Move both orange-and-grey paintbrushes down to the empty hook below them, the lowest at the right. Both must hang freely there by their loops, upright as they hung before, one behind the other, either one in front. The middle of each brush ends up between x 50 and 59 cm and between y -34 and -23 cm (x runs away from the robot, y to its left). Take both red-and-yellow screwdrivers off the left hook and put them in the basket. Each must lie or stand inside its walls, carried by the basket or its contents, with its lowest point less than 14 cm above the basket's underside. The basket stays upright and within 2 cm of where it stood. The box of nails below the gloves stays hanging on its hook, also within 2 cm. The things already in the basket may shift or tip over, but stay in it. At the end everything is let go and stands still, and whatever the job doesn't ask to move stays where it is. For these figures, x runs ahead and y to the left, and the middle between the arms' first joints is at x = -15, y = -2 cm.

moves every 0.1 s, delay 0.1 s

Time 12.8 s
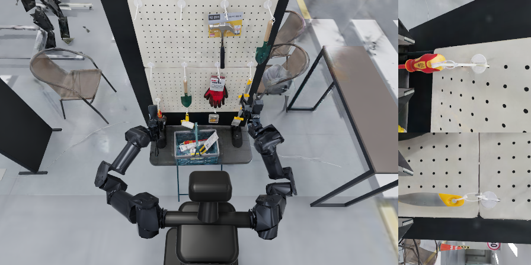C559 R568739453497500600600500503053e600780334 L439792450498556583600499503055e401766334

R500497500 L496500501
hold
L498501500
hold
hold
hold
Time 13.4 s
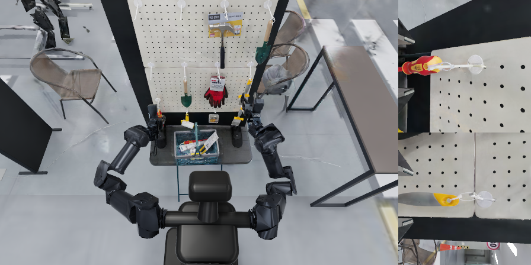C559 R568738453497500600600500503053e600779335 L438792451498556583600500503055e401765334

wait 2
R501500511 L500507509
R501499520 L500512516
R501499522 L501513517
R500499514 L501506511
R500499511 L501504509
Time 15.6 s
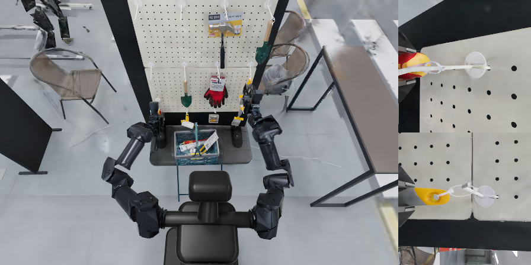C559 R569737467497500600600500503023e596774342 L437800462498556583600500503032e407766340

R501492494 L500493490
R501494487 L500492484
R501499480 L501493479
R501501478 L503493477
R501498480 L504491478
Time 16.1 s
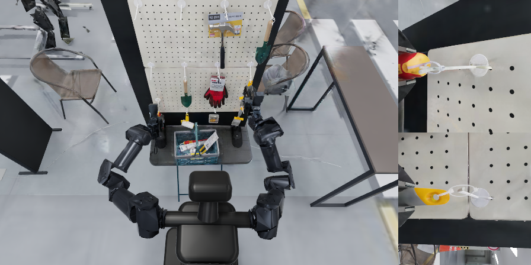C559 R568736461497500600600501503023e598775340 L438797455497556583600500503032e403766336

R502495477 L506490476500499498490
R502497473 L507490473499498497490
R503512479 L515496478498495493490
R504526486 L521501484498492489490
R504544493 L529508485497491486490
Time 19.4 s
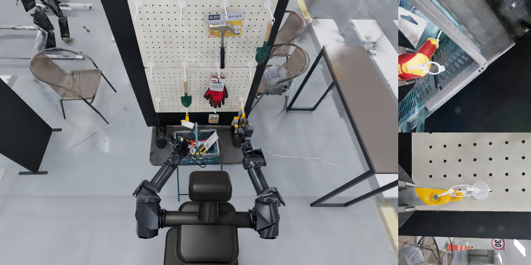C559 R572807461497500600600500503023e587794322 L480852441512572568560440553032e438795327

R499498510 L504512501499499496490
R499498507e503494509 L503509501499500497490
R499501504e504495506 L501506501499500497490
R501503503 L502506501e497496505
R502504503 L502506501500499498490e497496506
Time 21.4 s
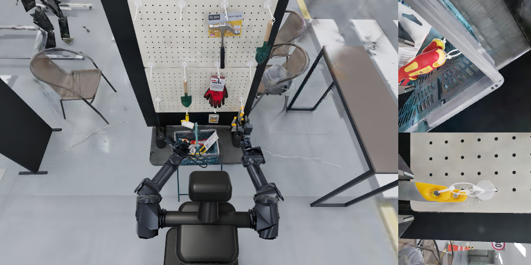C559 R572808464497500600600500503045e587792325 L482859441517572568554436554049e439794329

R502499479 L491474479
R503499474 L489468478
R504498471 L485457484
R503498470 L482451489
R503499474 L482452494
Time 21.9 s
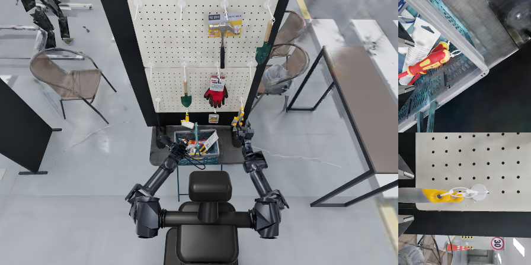C559 R572805454497500600600500503045e592795316 L478842433517572567554436555049e428795320

R502500479 L485458494
R502500486 L489471495
R502500490 L492480497
R502501494 L496492498
R502501497 L498497499
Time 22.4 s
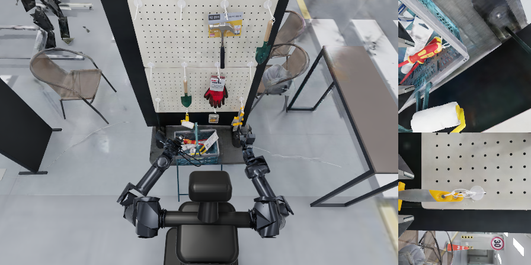C559 R573805446497500600600500503045e596796308 L472827430517571568554435554049e421793318

R502501499
hold
hold
hold
hold
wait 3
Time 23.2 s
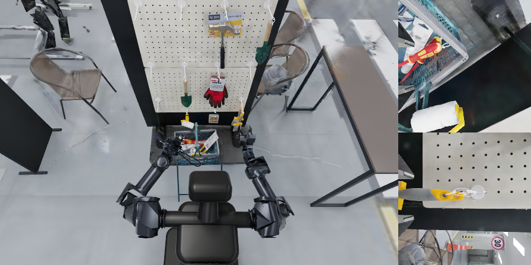C559 R573805445497500600600500503045e597796308 L472826430517571568554436554049e420793318

hold
hold
hold
hold
hold
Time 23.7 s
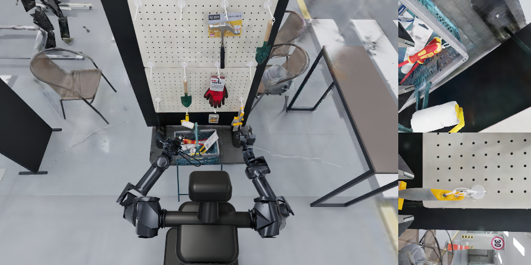C559 R573805445497500600600500503045e597796308 L472826430517572568554436554049e420793318

hold
hold
hold
hold
hold
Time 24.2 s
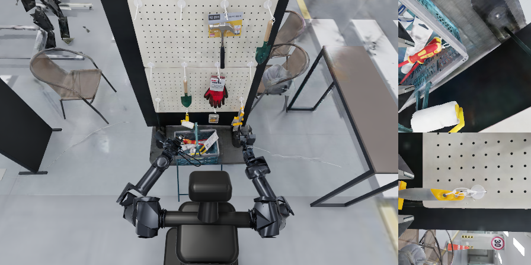C559 R573805445497500600600500503045e597796308 L472826430517572568554436554049e420793318

done
